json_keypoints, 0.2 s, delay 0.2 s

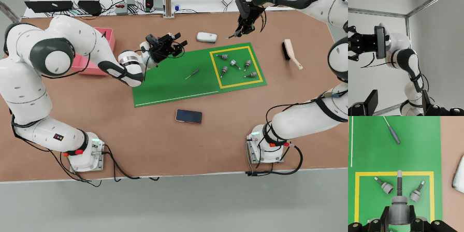R 535 -371 277, -4 20 -98, 99 16 -1, 31. L 423 -47 365, 13 -83 54, -9 54 84, 64. Camera -174 26 1018, 31 -2 -95, -4 -100 1
{"right": {"points": [540.4, -394.6, 394.3, 510.1, -374.5, 277.2, 560.1, -366.6, 276.6]}, "left": {"points": [407.2, 52.5, 300.0, 419.6, -24.4, 400.4, 427.0, -69.5, 329.8]}}

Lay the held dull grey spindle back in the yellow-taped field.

{"right": {"points": [568.6, -447.8, 354.6, 553.6, -417.7, 239.0, 573.3, -414.5, 238.9]}, "left": {"points": [407.3, 52.6, 299.9, 419.9, -24.4, 400.3, 427.1, -69.3, 329.9]}}
